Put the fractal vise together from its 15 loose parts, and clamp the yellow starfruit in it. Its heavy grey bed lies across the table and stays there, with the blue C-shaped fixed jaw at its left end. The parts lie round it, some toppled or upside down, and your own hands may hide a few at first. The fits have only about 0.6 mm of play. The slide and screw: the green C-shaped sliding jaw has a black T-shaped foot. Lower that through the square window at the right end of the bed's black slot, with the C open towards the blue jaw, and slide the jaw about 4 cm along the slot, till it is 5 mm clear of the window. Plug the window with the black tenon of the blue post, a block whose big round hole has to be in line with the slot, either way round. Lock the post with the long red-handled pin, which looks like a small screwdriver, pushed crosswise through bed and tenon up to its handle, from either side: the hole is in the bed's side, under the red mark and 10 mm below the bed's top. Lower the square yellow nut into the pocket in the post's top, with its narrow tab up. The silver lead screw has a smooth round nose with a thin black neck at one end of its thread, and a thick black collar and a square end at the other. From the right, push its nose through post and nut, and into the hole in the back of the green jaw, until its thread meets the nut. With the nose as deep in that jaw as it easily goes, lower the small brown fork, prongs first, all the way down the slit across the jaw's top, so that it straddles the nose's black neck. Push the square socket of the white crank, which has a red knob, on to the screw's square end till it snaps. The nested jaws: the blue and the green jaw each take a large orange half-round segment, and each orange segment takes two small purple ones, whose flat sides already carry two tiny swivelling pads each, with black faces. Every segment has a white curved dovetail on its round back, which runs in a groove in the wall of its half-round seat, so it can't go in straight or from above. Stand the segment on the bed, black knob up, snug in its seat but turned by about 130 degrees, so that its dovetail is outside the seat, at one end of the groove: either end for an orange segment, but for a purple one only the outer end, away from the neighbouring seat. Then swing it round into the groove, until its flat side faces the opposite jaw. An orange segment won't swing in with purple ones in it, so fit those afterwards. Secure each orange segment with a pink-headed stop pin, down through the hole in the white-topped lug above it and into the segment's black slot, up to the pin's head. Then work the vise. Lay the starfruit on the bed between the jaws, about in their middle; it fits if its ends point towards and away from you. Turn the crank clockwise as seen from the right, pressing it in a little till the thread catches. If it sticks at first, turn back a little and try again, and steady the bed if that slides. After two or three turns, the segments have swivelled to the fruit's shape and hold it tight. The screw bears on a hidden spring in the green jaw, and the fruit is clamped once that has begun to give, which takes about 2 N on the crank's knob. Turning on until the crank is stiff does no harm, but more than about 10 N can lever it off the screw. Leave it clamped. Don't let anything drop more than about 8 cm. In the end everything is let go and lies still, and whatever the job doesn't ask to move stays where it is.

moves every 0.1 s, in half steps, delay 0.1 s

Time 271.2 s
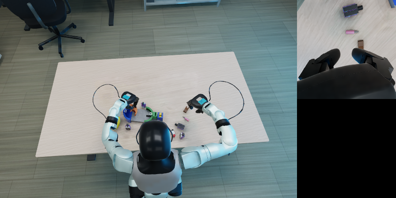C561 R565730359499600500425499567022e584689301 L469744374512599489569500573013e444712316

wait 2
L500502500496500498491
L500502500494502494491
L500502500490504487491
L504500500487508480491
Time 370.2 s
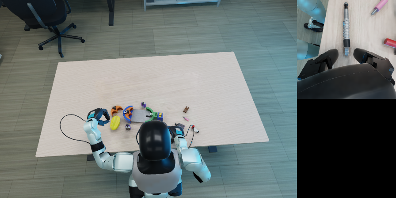C561 R524766327454589491478499598028e562728273 L434730345549587498504500600000e437725288

R491504494
R491502494496500505500
R491502494496500505500
R491502494496500505500
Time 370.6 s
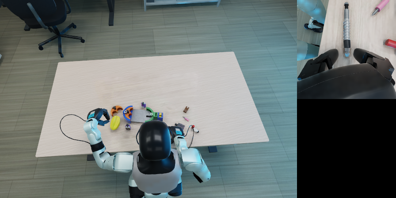C561 R524766327454588490478499597028e562729273 L434730345549587498504500600000e437725288

R492502495
R495502496
R498502497
hold
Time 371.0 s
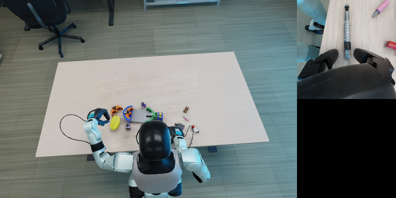C561 R523766327453587489478500597028e561729273 L434730345549587498504500600000e437725288

hold
hold
R496506498
R493510497499502503500
R491518496
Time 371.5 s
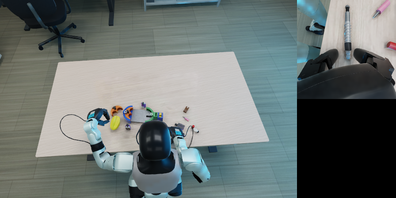C561 R523767326452587489478500597028e561729273 L434730345549587498504500600000e437725288

R491518496
R492518498
R493512500499500503500
R493512500
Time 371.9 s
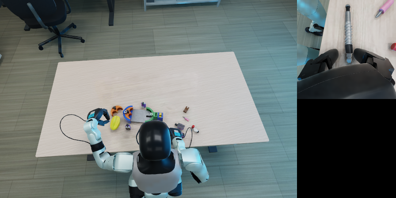C561 R521770326451587489479501598028e560729272 L434730345549587498504500600000e437725288

R493512500
R493512500
R493508500
R494508501
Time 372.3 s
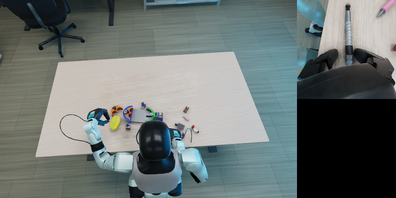C561 R520772325451586489479501598028e559730272 L434730345549587498504500600000e437725288

R497508502502500499473
R497504502502500499473
R500498500502500499477
R500500500502500499488
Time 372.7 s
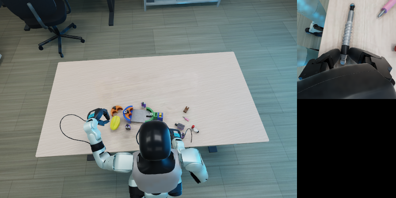C561 R521772325451586488479501598017e559730272 L434730345549587498504500600000e437725288

R500500500502500499488
R500500500502502499488
hold
hold
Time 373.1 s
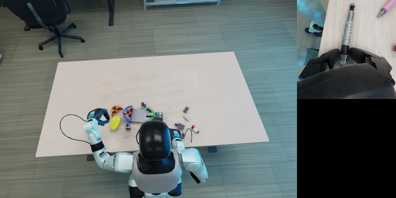C561 R521772325451586489479500598017e559730272 L434730345549587498504500600000e437725288

hold
hold
R501490502 L509496504
R501482502 L517494508
R498456501 L543490520499502503540
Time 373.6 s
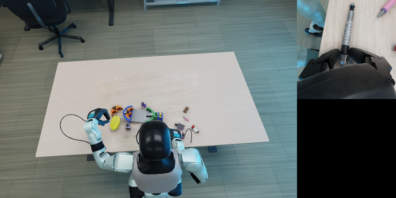C561 R520771325451586488479501598017e559730272 L435730346550587498504500600000e437725289

R500436504 L563488529500502504540
R502438503 L559490527499502506540
R502432503 L558492525499500506540
R502424503 L559494527499500506540
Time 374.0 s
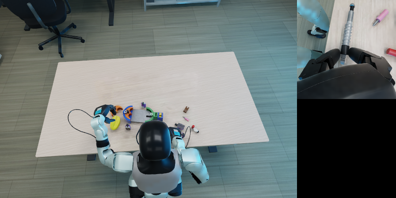C561 R520763325450586488479502598017e560729272 L444728350548588498506499600029e440726293

R503418505 L563494529500500504540
R507414507 L563496529500500504540
R509414506 L565500528499502506540
R510410508503504498490 L567502529499502506531
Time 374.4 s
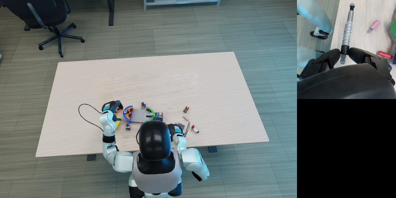C561 R520749325450586487478502597017e560730276 L455727355546589497506499600066e444726299

R509440506503506498490 L546502521499500506521
R519446516503510498490 L544510522500500504513
R527444525502512499490 L551516525500500504509
R531436535504512500490 L557516528502502503507
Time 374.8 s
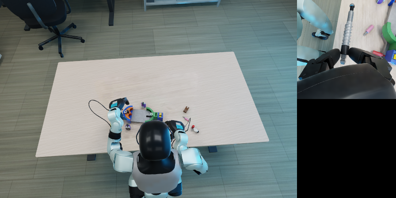C561 R521738327451586488479502598017e560730284 L464728359545589496508500600086e449727304

R541454543502516499490 L556528529501500506506
R547470553502520499490e510488539 L556542529501502506505
R548480555502520499490e512488530 L555544527501502506505
R547488558500518500490 L546552525
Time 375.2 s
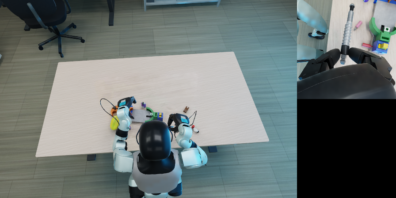C561 R527730334450586493487500599017e562729293 L474734363543590495509501600088e455728306

R552494564502518499490 L541560524
R547496560502518499490 L532556518
R550500561503518501490 L526560512
R552504564503520501490 L523566511502504503500
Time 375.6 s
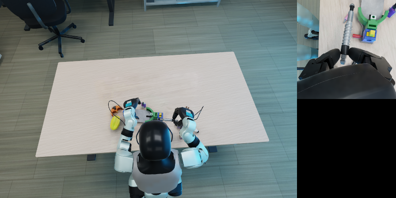C561 R534730343450587497496501600017e563727296 L480744366542591496507501600088e460730305

R552506564503520501490 L522566510501506502500
R546526556502516499490 L519548507503506501500
R542544549503514498490 L515534505
R532546541503512501490 L514520503
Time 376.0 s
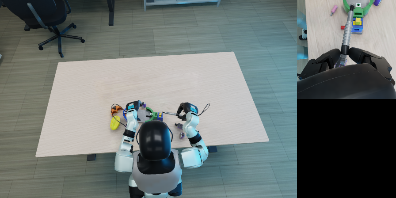C561 R541734353450587502506502600017e563726298 L481755367541591496508501600088e462732304

R522554529503508501490 L513510502
R517562520504506500490 L511500503
R511562514 L511496503
R508552514 L511494503
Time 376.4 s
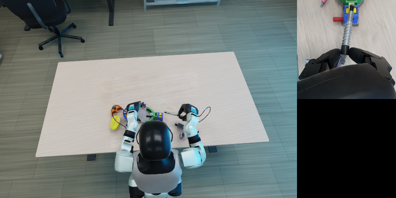C561 R544746356450587503510502599017e561729295 L482758367540591496508501600088e463732303

R507544512 L511494503
R505540509 L511494503
R505530509 L509494504
R504522510 L507494503
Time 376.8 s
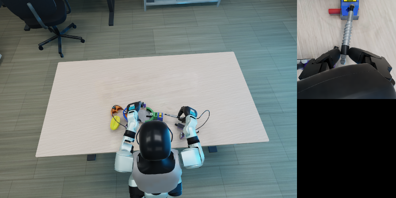C561 R545755357451587504510501599017e559730293 L482758367541591496509500600088e463732303

R505512509 L504496502
R504510507
R504508507
R503510508
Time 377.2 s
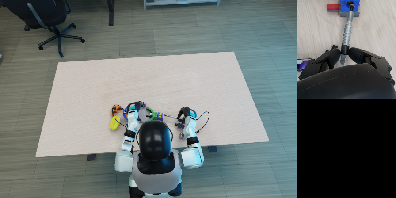C561 R545759357451587504510501599017e558731292 L483757368541591496510500600088e463732303

R503510508
R503510508
R504506507
R504500507
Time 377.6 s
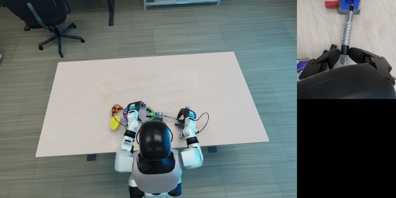C561 R545762357451587504510501599017e557731292 L483757368541591496510500600088e463732303

R504494507
R503492508
R503492508
R503492508
R501492506
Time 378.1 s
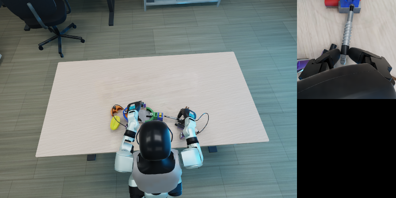C561 R545762357451587504511501599017e557731292 L483757368541591496510500600088e463732303

R500494504
R500496504
R499496503
hold
hold
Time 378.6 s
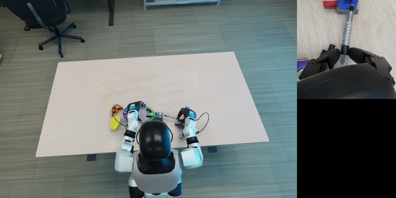C561 R545762358451587505511500599017e557731292 L483757368541591496510500600088e463732303

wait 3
L503504498
L506510499
L510520496
L510526496
L509528495
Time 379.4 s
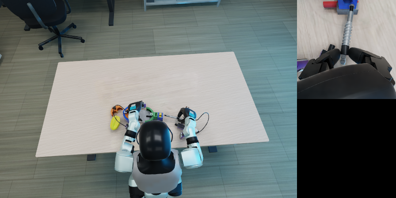C561 R545761358451587506511500599017e557731292 L484758368541591497510498600088e464732303

L504522495
L506520494
L507520493
L507522493
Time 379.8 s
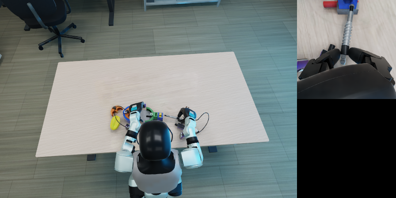C561 R545762358451587506511500599017e557731292 L485761368541591498510498600088e465732303

L507518493
L506514494
L506512494
L502510496
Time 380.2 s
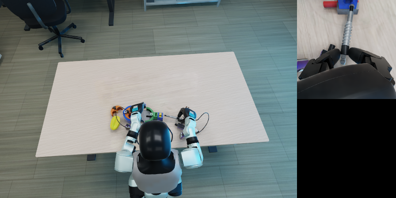C561 R545762358451587506511500599017e557731292 L487762368541591498510498600088e466732303

L500508496
L500506496
L500506496
L500506496
L501504497
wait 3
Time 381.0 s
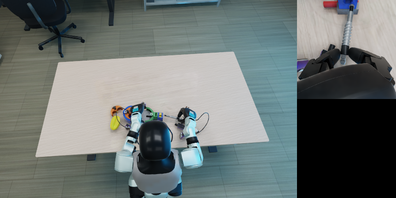C561 R545762358451587506511500599016e557731292 L487763367541591497510499600088e466733303

hold
R501500502503498501490
R501500502506496501490
R502502503513490502490
R505504504518486503490
R505502504523480502490
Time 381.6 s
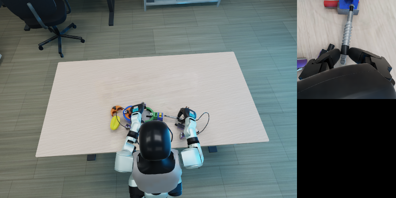C561 R545762358451587508507495600016e558731291 L487764367541591497510499600088e466733303

R503500505525480503490
R500500504521484503490
R500500504514490503490
R501500502507494503490
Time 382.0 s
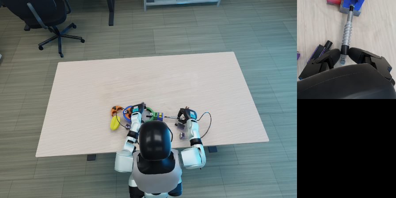C561 R546762359449585513496483598016e561730290 L487764367541591497510499600088e466733303

hold
hold
R504500502
R504500502
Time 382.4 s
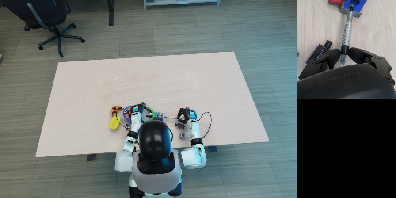C561 R546763359448584513494481598016e561730290 L487764367541591497510499600088e466733303

hold
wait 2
R496498500
R491496501
R487496501
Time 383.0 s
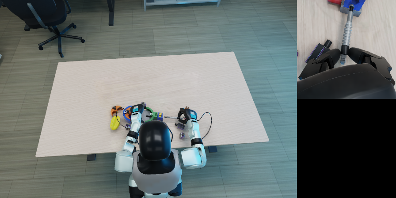C561 R546762359448584514495481598016e561730290 L487764367541591497510499600088e466733303

R483498499
R483500499
R486500500
R487502498
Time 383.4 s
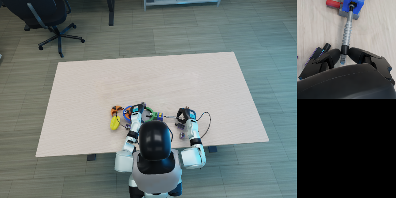C561 R544762359447583514496480598016e560730290 L487764367541591497510499600088e466733303

R486502500
R484502501
R482502502
R484500501
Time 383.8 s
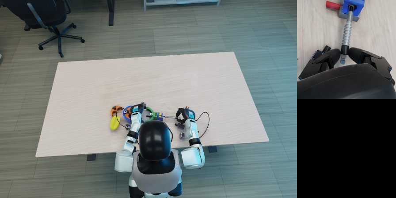C561 R543762359447583514496481598016e559730290 L487764367541591497510499600088e466733303

R486500500
R486500500
R486500500
R484500501
